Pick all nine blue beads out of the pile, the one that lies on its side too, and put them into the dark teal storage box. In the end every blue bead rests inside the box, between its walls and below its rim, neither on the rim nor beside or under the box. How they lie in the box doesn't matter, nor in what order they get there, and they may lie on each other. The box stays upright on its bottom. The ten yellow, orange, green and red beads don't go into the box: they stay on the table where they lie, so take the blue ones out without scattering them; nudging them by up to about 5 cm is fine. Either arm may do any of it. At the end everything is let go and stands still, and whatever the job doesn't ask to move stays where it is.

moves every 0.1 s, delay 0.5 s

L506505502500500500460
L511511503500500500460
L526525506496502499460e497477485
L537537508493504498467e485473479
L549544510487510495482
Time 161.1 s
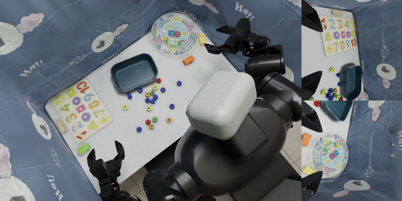C576 R568730386438557554563496577093e626723282 L450735262473559576593497535092e533691162

L550546511482513495491
L547540517482514497500
L547539519483514497500
L541536519489511498500e455533521
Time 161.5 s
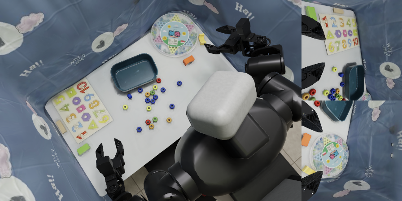C576 R568730386438557554563496577093e626723282 L458743265474562574594500534048e529689160

L536533519494508499500e473524519
L526528510496504498500
L515518509
L505509504
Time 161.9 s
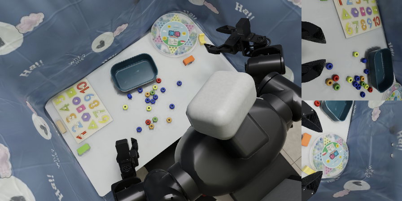C576 R568730386438557554563496577093e626723282 L476763268489582556598501518039e513693160

L502503501
hold
hold
hold
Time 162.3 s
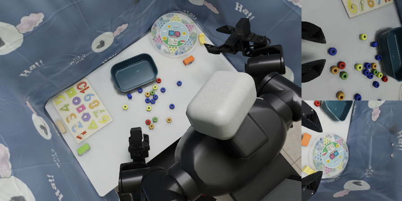C576 R568730386438557554563496577093e626723282 L486773273493585552599501511039e504701166

hold
L498508503
L497515507
L497521511
L496524513
L497523513
L499521511
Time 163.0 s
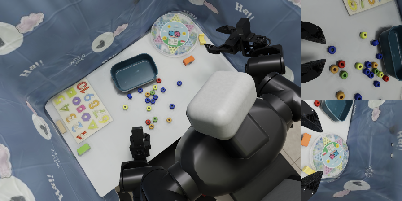C576 R568730386438557554563496577093e626723282 L486775274494585552599501511039e503703167

L500515509
L501510506
L501505504500500500471
L501503503500500500471
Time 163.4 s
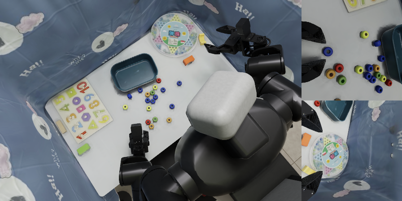C576 R568730386438557554563496577093e626723282 L485784279494585552599501511039e502707171

L501501501501500500479
L501501500500500500484
L501501498499500499484
L500501499500500499484
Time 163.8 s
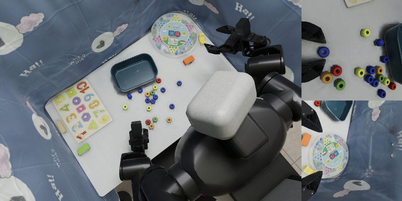C576 R568730386438557554563496577093e626723282 L485788281494585552599501511032e500709174

hold
hold
hold
hold
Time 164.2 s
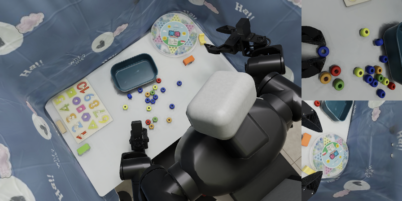C576 R568730386438557554563496577093e626723282 L485788282494585552599501511027e501709174

L500492503
L499484507
L494471530501502501490
L489463549502505501490
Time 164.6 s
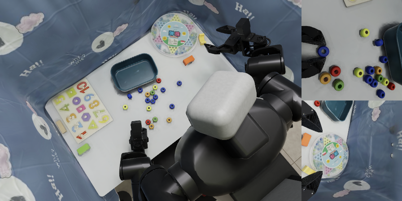C576 R568730386438557554563496577093e626723282 L484788282494585553599500511027e500710175

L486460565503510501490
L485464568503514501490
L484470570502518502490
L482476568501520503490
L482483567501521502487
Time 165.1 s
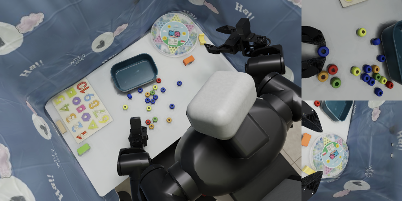C576 R568730386438557554563496577093e626723282 L483781289497587550600500508027e494714185

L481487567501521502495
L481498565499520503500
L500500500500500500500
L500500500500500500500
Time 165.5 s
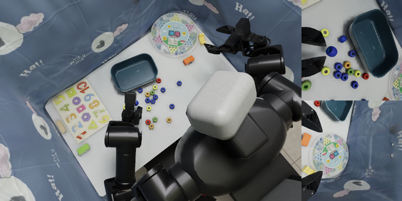C576 R568730386438557554563496577093e626723282 L479770316510586550599499483015e474716212

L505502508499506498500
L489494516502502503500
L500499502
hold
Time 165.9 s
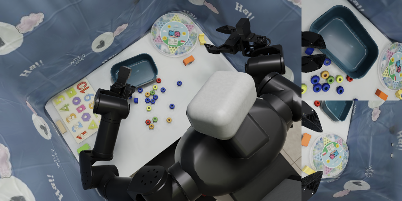C576 R568730386438557554563496577093e626723282 L473767334517586549594501466011e457706231

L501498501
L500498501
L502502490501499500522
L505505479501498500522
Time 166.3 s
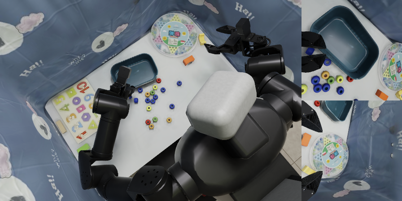C576 R568730386438557554563496577093e626723282 L475768336521586547592499461011e457705230

L509514459501486500516
L511519447501475501506
L516520457500483498500
L513516477501494497500
L502507493
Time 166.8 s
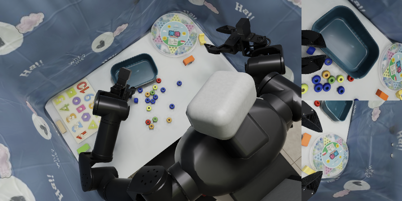C576 R568730386438557554563496577093e626723282 L475769332520585548593500462026e460708225

L501503496
L499499501e496498500
L498499501e495497500
L498499501
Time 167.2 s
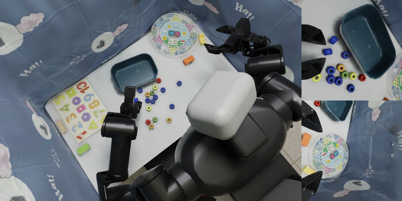C576 R568730386438557554563496577093e626723282 L479776317508585553599500484031e472716210

hold
hold
hold
hold
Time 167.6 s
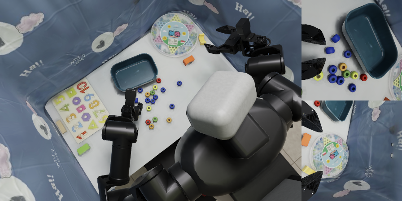C576 R568730386438557554563496577093e626723282 L479777316508585553599500485031e473716208

hold
hold
hold
L500512505
L501523511
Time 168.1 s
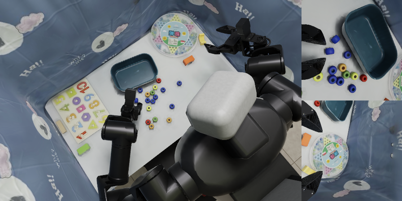C576 R568730386438557554563496577093e626723282 L479776316508585553599500485031e472716208

L503525510
L505520511
L504514509
L503510506
L502505504500500500479
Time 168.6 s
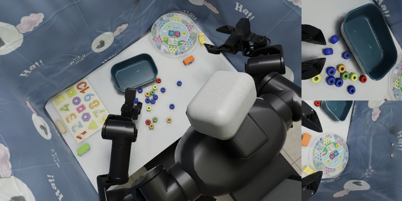C576 R568730386438557554563496577093e626723282 L479781318507585553599501485031e472716209

L501502502500500500479
L501500502500500500484
L500500501500500500491
L501500501500500500492
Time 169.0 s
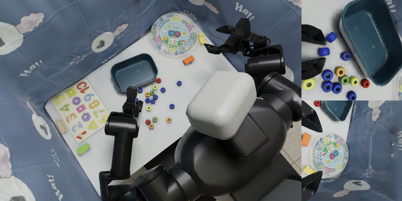C576 R568730386438557554563496577093e626723282 L480787321507585552599501485031e473717212

L500500500500500500492
hold
hold
hold
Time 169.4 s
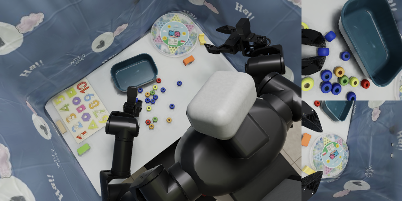C576 R568730386438557554563496577093e626723282 L480788322507585552599501485019e473718213

L500489501
L500479501
L498455514501503500490
L495439522500506501490
L486449547501508501490
L482471563500510501490
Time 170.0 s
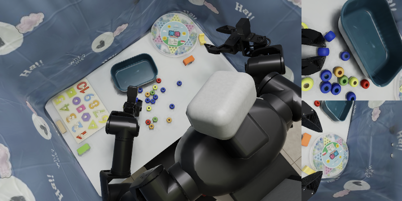C576 R568730386438557554563496577093e626723282 L480787321507586551599500485019e472717215

L480505561498511502490
L481526558498510502490
L486541536497506502490
L491540524498503501490
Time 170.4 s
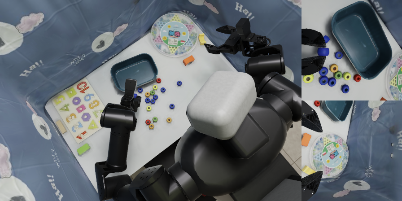C576 R568730386438557554563496577093e626723282 L479769330512586550597500478019e467713226

L497531510
L498520504
L500508502
L501503500
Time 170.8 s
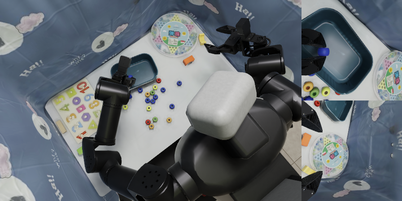C576 R568730386438557554563496577093e626723282 L471776353516587547594501465019e460704245

hold
hold
L501499500500500500514
L501499500500500500511
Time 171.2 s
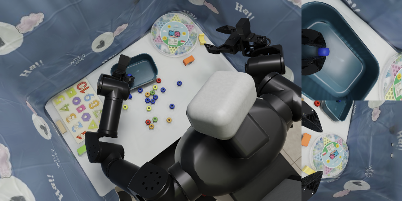C576 R568730386438557554563496577093e626723282 L470785355517588545593500464019e462704251

L502489500500500500508
L503480500
L519465498501503500510
L534455494502506500510
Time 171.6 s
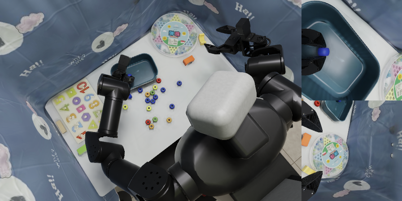C576 R568730386438557554563496577093e626723282 L470785355517588545593500464020e462704251

L554463491503511499507
L562478488502514500500
L569495483501517499500
L572501484502518499500
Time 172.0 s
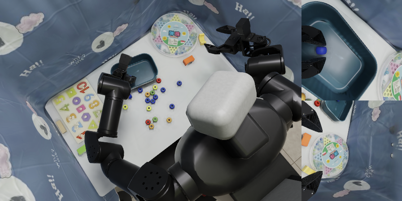C576 R568730386438557554563496577093e626723282 L474778354518588544593500463030e462703250

L570509483501517499500
L571513484501516499500
L566517486501511499500
L562518487501507499500
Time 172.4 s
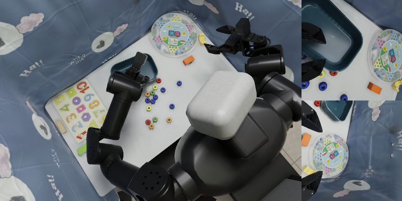C576 R568730386438557554563496577093e626723282 L497768350526586543585501447037e462704250

L544515491500504499500
L528512496
L509508500
L504503499
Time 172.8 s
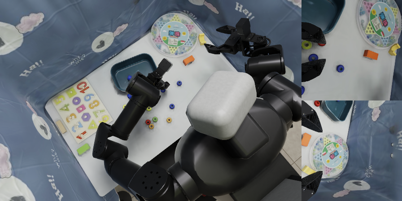C576 R568730386438557554563496577093e626723282 L524773344535585538572501431037e468708252

hold
hold
hold
L502511505
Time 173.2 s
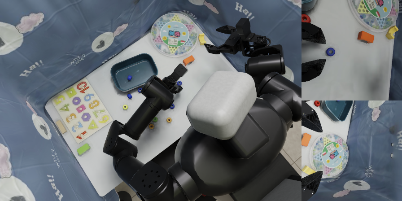C576 R568730386438557554563496577093e626723282 L538777342538585537569501428037e474712253

L505521509
L507524507
L509522506
L508515504
L506511502
L503506501499500500473
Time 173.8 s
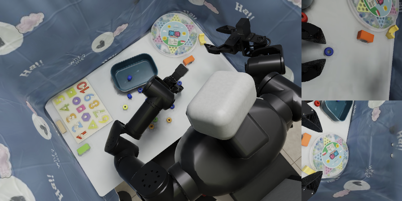C576 R568730386438557554563496577093e626723282 L538781345537585538570501428037e476712254

L502503500499500500473
L501501499500500500480
L500501499500500500484
L500501499500500500484e497497502
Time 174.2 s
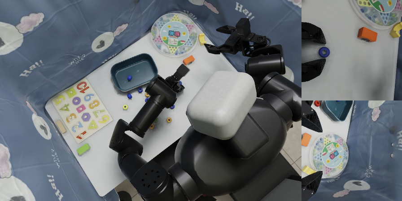C576 R568730386438557554563496577093e626723282 L541788347537585537570501428037e480713256

L500501499500500500484
L498501499
L498501499
hold
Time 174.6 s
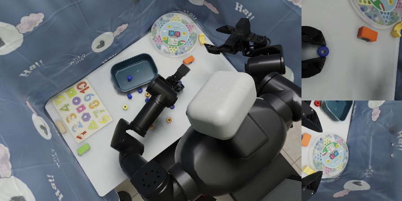C576 R568730386438557554563496577093e626723282 L541788347537585537570501428027e480713257

hold
hold
hold
L495492500
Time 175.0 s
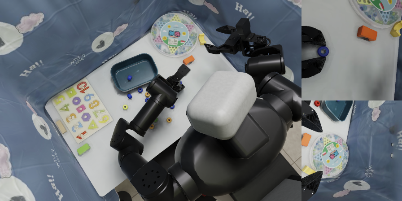C576 R568730386438557554563496577093e626723282 L541788347537585537570501428027e480713257

L491483500
L476466509
L464455517
L448455527
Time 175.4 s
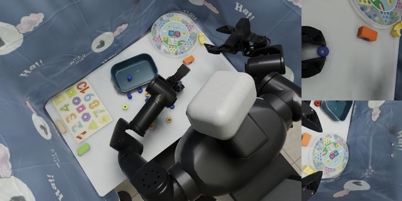C576 R568730386438557554563496577093e626723282 L541788347537585537570501428027e479712257

L444461529
L439474531
L436485532
L443511527
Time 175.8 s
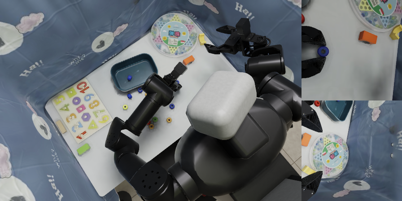C576 R568730386438557554563496577093e626723282 L532778348537586536570500428027e473708258

L451531523
L472542511
L488540506
L502528502
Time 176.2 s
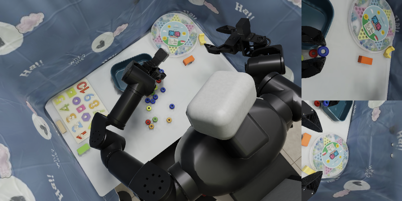C576 R568730386438557554563496577093e626723282 L508768359538585537569500428027e463698261

L503519499
L504507502
L505501502
L505498502
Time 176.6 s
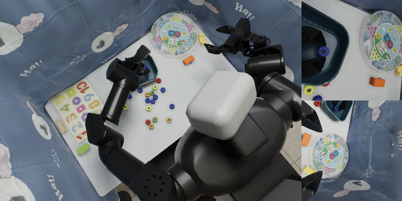C576 R568730386438557554563496577093e626723282 L494781366536585538570502429027e464696264

L505498502
L505498502
L505498502
L503499501
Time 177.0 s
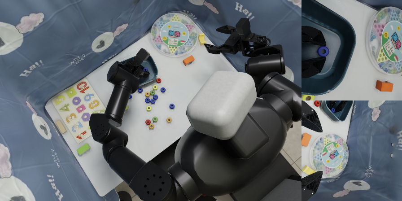C576 R568730386438557554563496577093e626723282 L493787366536585537570501429027e466698265

hold
hold
hold
L501499500500501500514
L500499500500501500510
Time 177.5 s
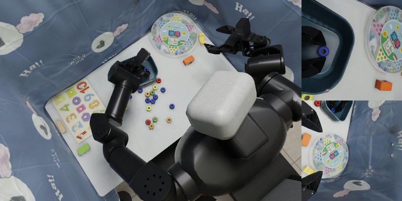C576 R568730386438557554563496577093e626723282 L494786366537585537570501428027e467698265

L500488499500500500507
L500477499
L506457488499505502500
L512445474497509504500
L524458458497514506500
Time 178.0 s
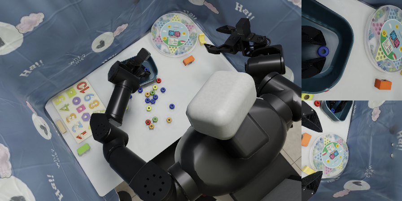C576 R568730386438557554563496577093e626723282 L495786366538585537569501428034e466697265

L531479443496517507500
L534507439495514506500
L532522447497511505500e500515483
L525526465497506502500e506518488
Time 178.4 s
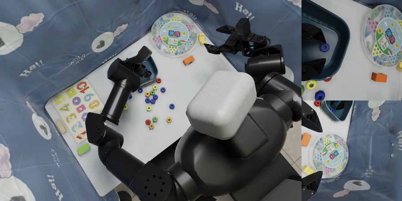C576 R568730386438557554563496577093e626723282 L497772360537587532565500424035e460694262

L518523480
L506512495
L502505498
hold
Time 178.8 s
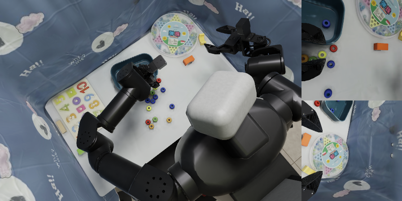C576 R568730386438557554563496577093e626723282 L509770339533592522550502413035e455692257

hold
hold
hold
L502512502
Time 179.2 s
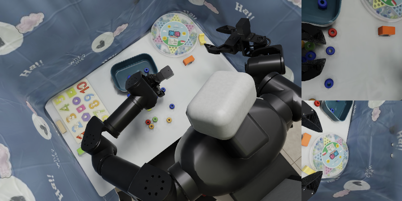C576 R568730386438557554563496577093e626723282 L514776334534592519548500412035e457696255

L506523504
L508527502
L509523502
L506516501
L505512500
L502507500500500500475
L501504500500500500475
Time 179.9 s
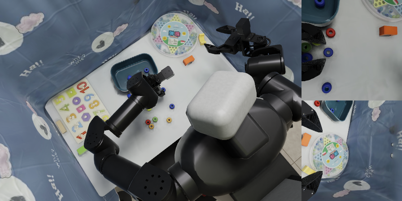C576 R568730386438557554563496577093e626723282 L516783336534592519548500412035e460698256

L500502499500500500481
L500502499500500500484
L500501499500500500484
L500501498500500500484
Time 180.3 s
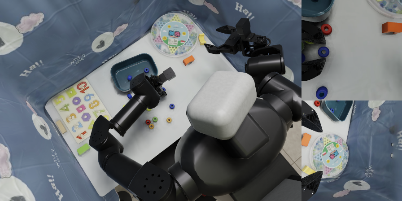C576 R568730386438557554563496577093e626723282 L518788337534592519548500412030e462700257

L500501498
L500501498
L500501498
hold
L499492499
L499484500
